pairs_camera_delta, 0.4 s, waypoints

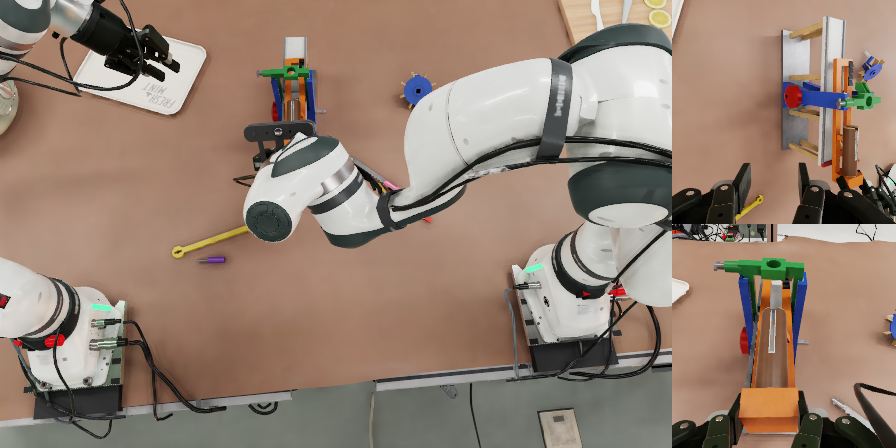R -87 -158 1011, 2 -45 89, 100 -6 -6, 45. L -331 -300 959, 58 27 77, 82 -20 -54, 44. Camera 1088, -1 -33 -94

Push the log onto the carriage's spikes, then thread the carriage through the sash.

R: position x=-5 y=-28 z=+17 rotation rx=+0.6 ry=+1.6 rz=+0.4 grip=-41 | L: position x=+1 y=+1 z=+0 rotation rx=-0.2 ry=-0.2 rz=-0.2 grip=+1
